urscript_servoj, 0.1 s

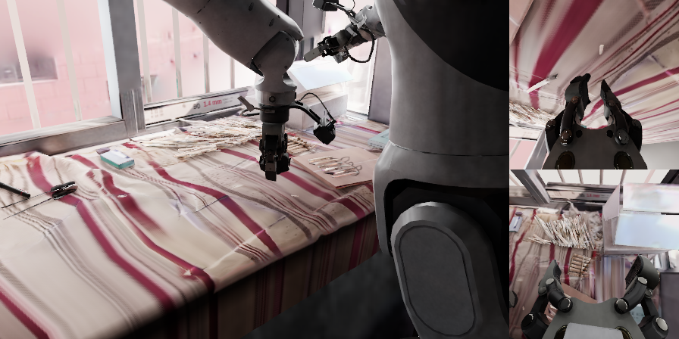R joints -89 -80 94 -127 -76 -3 63, 459 -243 224, 82 13 -56, 14 -99 -3, 121. L joints 5 -67 28 -103 56 -43 -47, 281 79 46, 0 0 -100, -64 76 0, 17. Camera -286 621 397, 69 -60 -40, -65 -76 1
servoj([-1.5547, -1.4012, 1.6346, -2.2159, -1.3270, -0.0493, 1.0952]) # right
rq_move(0) # right
servoj([0.0917, -1.1637, 0.4812, -1.7906, 0.9783, -0.7514, -0.8137]) # left
rq_move(219) # left

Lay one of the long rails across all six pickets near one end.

servoj([0.0886, -1.1564, 0.4982, -1.7918, 1.0665, -0.7917, -0.7468]) # left
rq_move(217) # left
